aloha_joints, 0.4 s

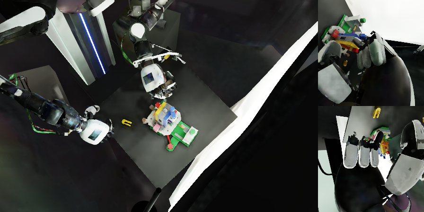R joints -16 -27 51 21 -26 -47, 340 -243 146, -23 84 -50, -91 -1 41, 45, tips 36 109 71, 39 38 77, 22 74 5, 36 74 -9, 47 74 -25. L joints 5 -78 42 83 55 22, 458 11 210, 27 -4 -96, 82 -52 25, 31, tips 43 -101 76, 42 -42 77, 28 -73 16, 41 -70 3, 56 -67 -11. Camera 691 -271 1244, -19 19 -96, 70 71 0
[0.095, -1.367, 0.733, 1.449, 0.967, 0.382, 0.33, 0.043, -0.101, 0.076, 0.042, -0.042, 0.077, 0.028, -0.073, 0.016, 0.041, -0.070, 0.003, 0.056, -0.067, -0.011, -0.279, -0.470, 0.891, 0.366, -0.449, -0.829, 0.48, 0.036, 0.109, 0.071, 0.039, 0.038, 0.077, 0.022, 0.074, 0.005, 0.036, 0.074, -0.009, 0.047, 0.074, -0.025]

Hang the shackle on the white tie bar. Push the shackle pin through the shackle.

[0.346, -1.030, 0.471, 1.834, 1.056, -0.326, 0.39, 0.043, -0.100, 0.076, 0.042, -0.043, 0.077, 0.028, -0.073, 0.016, 0.041, -0.070, 0.003, 0.056, -0.067, -0.011, -0.383, -0.429, 0.710, 0.221, -0.146, -1.084, 0.45, 0.036, 0.109, 0.071, 0.039, 0.038, 0.077, 0.022, 0.074, 0.005, 0.036, 0.074, -0.009, 0.047, 0.074, -0.025]
